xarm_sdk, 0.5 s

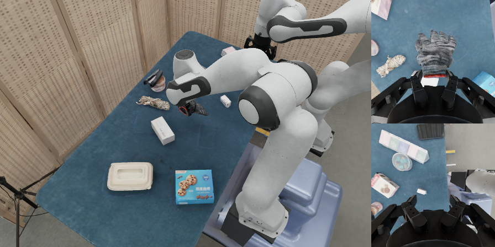R 327 -248 304, -2 -1 -100, -100 -2 2, 85. L 476 114 172, 0 0 -100, -97 23 0, 59. Camera -11 731 1176, 35 -45 -82, -79 -62 0
right.set_servo_cartesian([327.3, -248.0, 303.8, 179.0, -0.7, -88.8])
right.set_gripper_position(849)
left.set_servo_cartesian([476.3, 113.9, 171.6, -179.9, -0.1, -103.3])
left.set_gripper_position(591)

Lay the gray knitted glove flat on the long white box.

left.set_servo_cartesian([545.7, 200.3, 172.1, -180.1, -0.3, -123.8])
left.set_gripper_position(188)
